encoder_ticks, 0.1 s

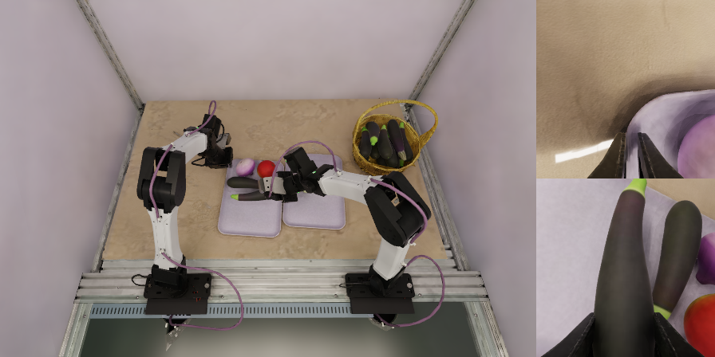R joints 39 104 61 -12 -26 -60, 290 24 72, 12 67 -73, 94 17 31, 35. L joints -11 122 86 -41 15 -9, 434 181 19, 17 -29 -94, -8 -96 28, 11. Camera -158 18 954, 49 1 -87, 0 -100 -1
2490,3228,2737,1914,1749,1366,35,1921,3441,3032,1583,2220,1941,11

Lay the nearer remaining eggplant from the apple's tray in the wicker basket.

2482,3209,2738,1930,1731,1362,0,1917,3452,3022,1577,2197,1943,0
